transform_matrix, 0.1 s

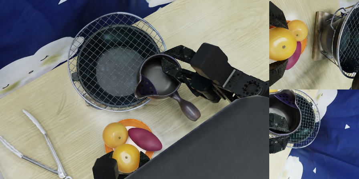R 279 -148 281, 71 23 -66, 38 -92 9, 11. L 144 48 94, 43 -46 -78, -53 -83 19, 73. Camera 159 16 1007, 13 -8 -99, -53 -85 0
right matrix: 0.586 0.381 0.715 0.279 0.320 -0.920 0.228 -0.148 0.744 0.095 -0.661 0.281; gripper: 0.011
left matrix: 0.730 -0.530 0.431 0.144 -0.330 -0.826 -0.457 0.048 0.598 0.192 -0.778 0.094; gripper: 0.073

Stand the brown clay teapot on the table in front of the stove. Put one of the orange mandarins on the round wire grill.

right matrix: 0.653 0.152 0.742 0.225 0.149 -0.986 0.071 -0.154 0.743 0.065 -0.666 0.276; gripper: 0.000
left matrix: 0.692 -0.573 0.440 0.185 -0.331 -0.792 -0.512 0.033 0.642 0.209 -0.738 0.156; gripper: 0.055
